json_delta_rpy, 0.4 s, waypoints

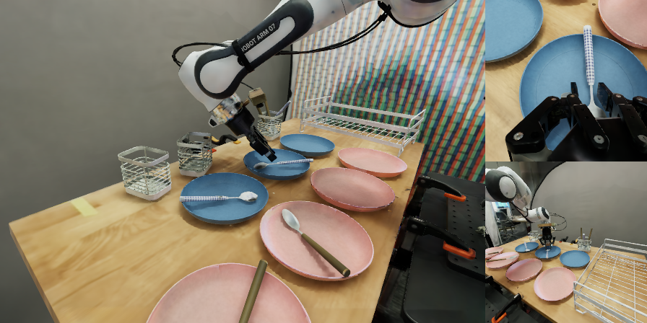R 588 73 44, -51 -47 -72, -67 74 -1, 30. Camera 230 630 319, 59 -69 -42, -75 -66 3

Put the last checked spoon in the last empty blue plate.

{"arm": {"position": {"x": 72.3, "y": -100.4, "z": 87.8}, "rotation": {"roll": -8.7, "pitch": -12.7, "yaw": 10.6}, "grip": 0.45}}
